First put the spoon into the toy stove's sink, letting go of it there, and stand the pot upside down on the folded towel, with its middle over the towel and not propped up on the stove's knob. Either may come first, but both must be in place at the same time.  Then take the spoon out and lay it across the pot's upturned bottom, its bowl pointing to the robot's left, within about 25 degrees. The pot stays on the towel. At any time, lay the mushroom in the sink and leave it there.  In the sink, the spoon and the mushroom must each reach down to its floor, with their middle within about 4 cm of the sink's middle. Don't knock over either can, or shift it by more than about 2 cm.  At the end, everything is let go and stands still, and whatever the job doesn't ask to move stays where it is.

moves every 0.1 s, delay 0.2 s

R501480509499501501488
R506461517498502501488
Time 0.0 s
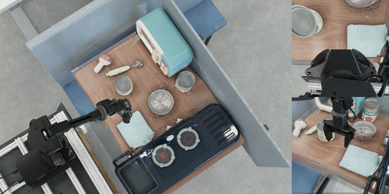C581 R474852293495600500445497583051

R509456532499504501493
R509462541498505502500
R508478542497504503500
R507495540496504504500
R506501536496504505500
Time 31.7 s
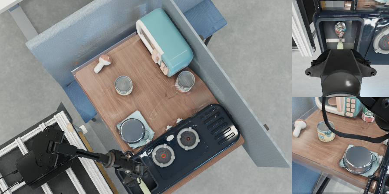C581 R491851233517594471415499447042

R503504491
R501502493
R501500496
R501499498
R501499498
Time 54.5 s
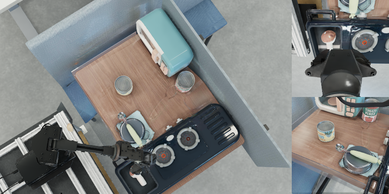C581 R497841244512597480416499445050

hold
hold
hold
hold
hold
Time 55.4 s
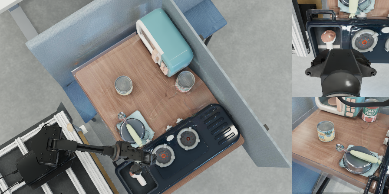C581 R497840244513597480416499445050

done
